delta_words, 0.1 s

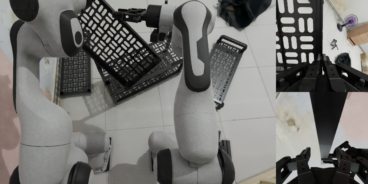R -67 493 493, -97 11 22, -24 -57 -79, 55. L -143 450 532, 24 59 77, 66 -68 32, 4. Camera 1190, 1 94 35, 100 -1 0

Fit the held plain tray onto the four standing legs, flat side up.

R left 11 down 1 away 4 tipaway 0 open 1 L right 0 close 4
